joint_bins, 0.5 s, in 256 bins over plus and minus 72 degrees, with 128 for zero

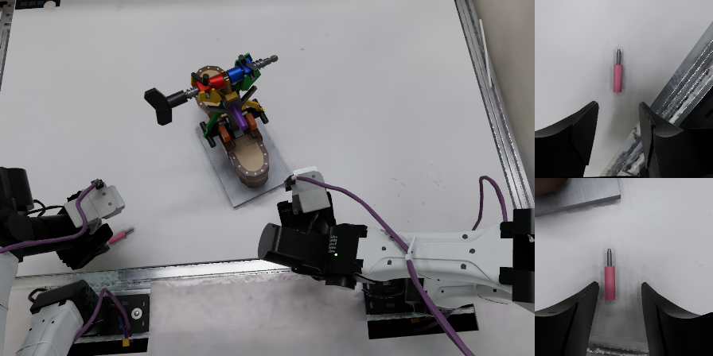R joints 74 77 31 -23 41 55, 152 -104 26, 71 8 -70, 16 -99 5, 45. L joints 14 50 32 -63 29 70, 140 284 65, 27 -44 -86, -86 -52 0, 44. Camera -30 -28 804, 33 -1 -94, -7 -100 -1

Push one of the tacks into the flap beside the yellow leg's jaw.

126 130 127 132 127 126 133 128 128 128 128 128 128 133
